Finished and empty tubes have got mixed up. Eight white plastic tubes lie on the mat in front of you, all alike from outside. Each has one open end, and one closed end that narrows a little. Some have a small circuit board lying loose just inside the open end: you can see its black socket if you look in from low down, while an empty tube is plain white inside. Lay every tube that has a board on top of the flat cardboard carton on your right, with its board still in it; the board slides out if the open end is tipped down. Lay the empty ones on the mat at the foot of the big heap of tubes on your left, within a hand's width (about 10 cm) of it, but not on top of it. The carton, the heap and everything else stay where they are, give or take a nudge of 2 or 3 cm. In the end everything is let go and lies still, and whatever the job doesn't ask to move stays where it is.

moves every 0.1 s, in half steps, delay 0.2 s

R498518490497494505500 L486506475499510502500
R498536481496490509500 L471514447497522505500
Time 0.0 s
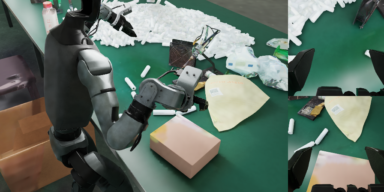C538 R534633408544558569582504443082e483630368 L488642541577562514521497402082e427628505

R497542479496486512500 L467510436500528504500
R499532484496488509500 L470504440501526503500
R500528487496488507500e488482480 L471504441501526503500
R500526487496490504500e488478480 L477502453502522501500
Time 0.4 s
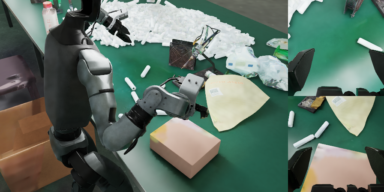C538 R534639405537562569585508447082e481629367 L482646533575566505510496401082e421629503

R498522490499490506500 L484500465503516499500
R500520491500490504500 L488500474501512498500
R499522488497490505500 L488504474500512500500
R499524488496490504500 L488506476500510500500
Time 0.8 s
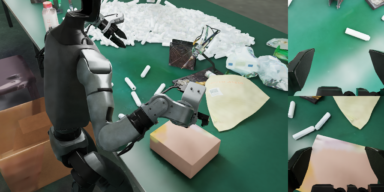C538 R533644403531565570587511452082e479627364 L478647525574567496498496400082e415631501

R500524487496492504500e499480488 L488506476500510500500
R501514489496494503500e498478486 L492502485500506500500
R501510494499494502500 L494502486500506500500
R501508498501494503500 L492504485500506500500
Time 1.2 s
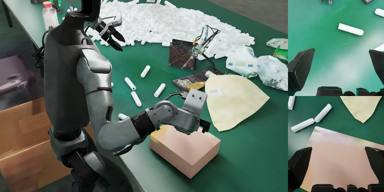C538 R533649400525568569589513456082e479626364 L476649521573568492492496400082e413631499

R501512494 L490506484500506500500
R500506496 L494502490
Re500484491 L496502491498504499500
Re500482491 L494504490498504499500
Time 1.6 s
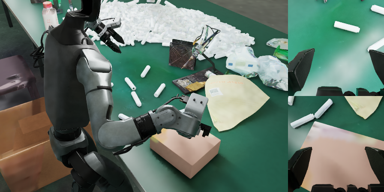C538 R533652399521568570590515458082e479624363 L475650519572569489489496401082e411632498

R501494503 L490506488499506502500
R503492504 L490506488
R502494501 L495502493
R503494499
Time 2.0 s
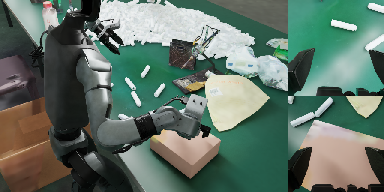C538 R532652399521569570590515459082e478622362 L474651517571569487486496401082e410632497

R503496499
hold
hold
hold
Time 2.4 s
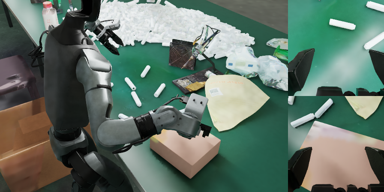C538 R533652399521568570590514459082e478622362 L473651517571569487485496401082e410632497

hold
hold
R484500510496486500460 L496504469501514498500
R469500522493474501460 L490504439503526495500
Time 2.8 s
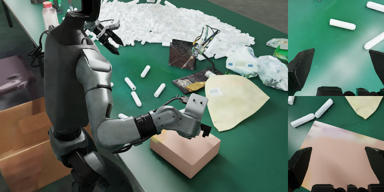C538 R533652399521568570590514459082e478622361 L473651517571569487485496401082e409632497

R462502526491472500474 L493502434504530493500
R460506527491470500493 L494500432506532492500
R458506526491468500500 L492504427506534492500
R463506524492470498500e502478492 L492506431504530493500
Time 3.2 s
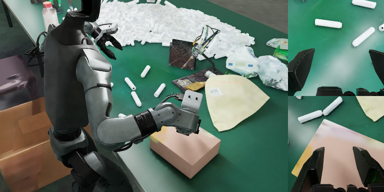C538 R528651402513571570594513470043e478620361 L471652508570567478473497404082e406634493

R461508525494470499500e502476492 L495508430504532491500
R456506529496468500500 L493512425504534493500
R461506529496472498500 L491514428504532493500
R460506527495470497500 L492516427504532493500
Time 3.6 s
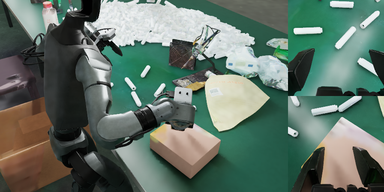C538 R522652406501574567599511487042e479617360 L470653495569564466456500410082e402635489

R458508526492468498500 L490518421504536493500e477490484
R462508523492470498500 L492516427503532495500e479486489
R459508524493470496500 L491516424501534494500
R455508527493468496500e513478500 L492516418498536490500
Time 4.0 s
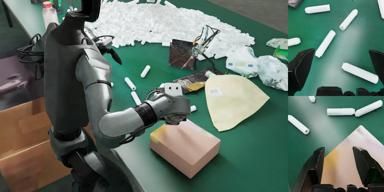C538 R515653411490577564599509505042e480615359 L468656483563563455440504420082e398635484

R463506524493472496500e513476500 L490518430499530493500
R457510528495468497500 L491514442498524495500
R448516532495464497500 L492512449500520496500
R442524536494458495500 L492512453499518497500
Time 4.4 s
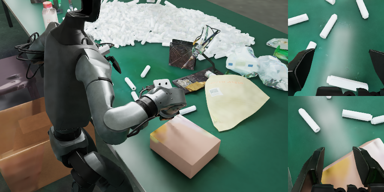C538 R508654415481580557597507523042e482612360 L467658472557560444426507433082e396634482

R440530535492456494500 L492512458499518497500
R439536532492456494500 L493512461497516496500
R438538529490458493500 L493512461497516496500
R446534522491466496500 L492514462496514498500e500496504
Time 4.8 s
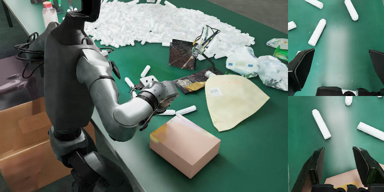C538 R500657422471583548589504546042e487611362 L466660465552559439420509441082e396634482

R454528515492474498500 L493516461496514498500e500496504
R463524511494480499500 L492516462498514499500
R467522512496480498500 L492516462498514499500
R470520512496480498500 L494510472498510499500
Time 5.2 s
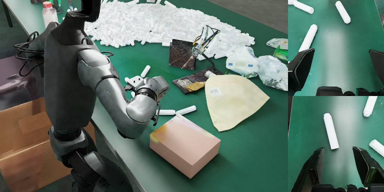C538 R492661426466586539578502563042e492613366 L465662460549558435416511447082e396634482

R470520512496480498500 L496506482497506501500
R479514507496488498500 L496502489
R479512505496488498500 L497502492
R481510506496488498500 L496502494
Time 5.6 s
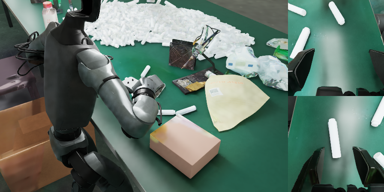C538 R488664429464587534571501571042e495616369 L464663456546558433414511451082e396634482

R482510509498488499500 L496502494
R485508504498492499500 L498502495
R485508504498492499500 L500500496
R485508508501490498500
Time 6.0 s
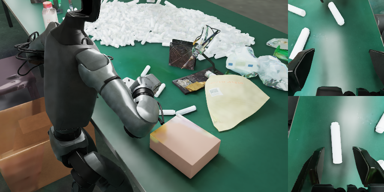C538 R486665430463588531566501575042e496618371 L464663456545558432413511451082e396634482

R484508510501490498500
R485508508498490499500
R488506505498492499500
R490504502
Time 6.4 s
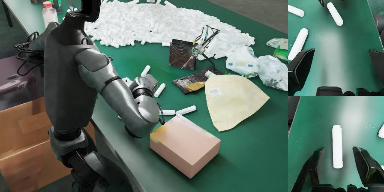C538 R484666431463588529563501577042e497620372 L464664456545558432413510451082e396634482

R493502501
R495500502
R495500502
R495500502
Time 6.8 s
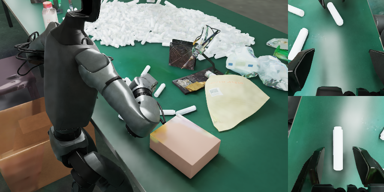C538 R483667431463589528562501578042e498620374 L464664456545558432413510451082e396634482

R495500502
hold
hold
hold
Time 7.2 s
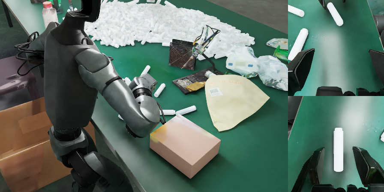C538 R482667431463589528561501579042e498621374 L464663455545558432413510451082e396634482

hold
R502516501
R503532499
R505540498
R504540497
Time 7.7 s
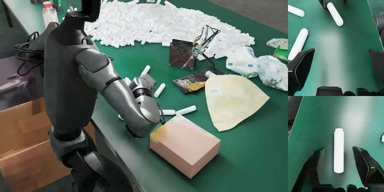C538 R482668431462588527561501579042e497621374 L464663455545558432413510451082e396634482

R501528498
R501520498
R500510500500500500467
R500506500500500500467
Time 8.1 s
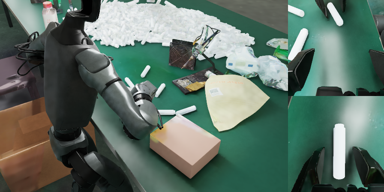C538 R483674431462589527561501579042e496623374 L464663455545558432413510451082e396634482

R498502499500500500481
R498502499500500500493
R498502499500500500493
R498502499502500501493
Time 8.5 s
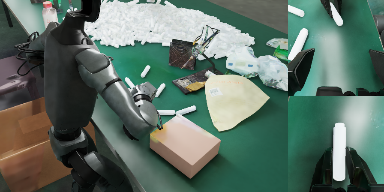C538 R483675431462589527560501580017e496623374 L464663455545558432413510451082e396634482

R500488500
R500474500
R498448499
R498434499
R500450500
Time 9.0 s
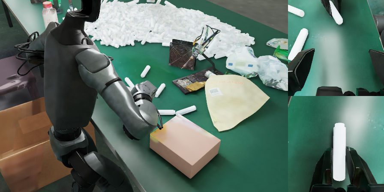C538 R483672431463588528561500580017e496623374 L464663455545558432413510451082e396634482

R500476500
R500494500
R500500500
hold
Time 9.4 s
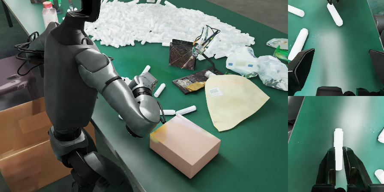C538 R483665431462588529561500580010e498620373 L464663455545558432413510451082e396634482

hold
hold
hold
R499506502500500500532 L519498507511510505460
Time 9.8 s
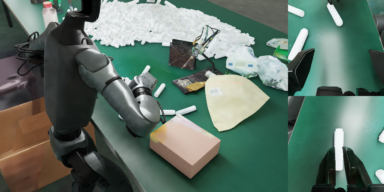C538 R483665431462588528561501580010e498620373 L464663455545558432413510451082e397634483

R497512501500500500532 L538494514521518513460
R500510500498500499519 L546498516527524518474
R501506498 L539506515526522524493
L537512516528522525500
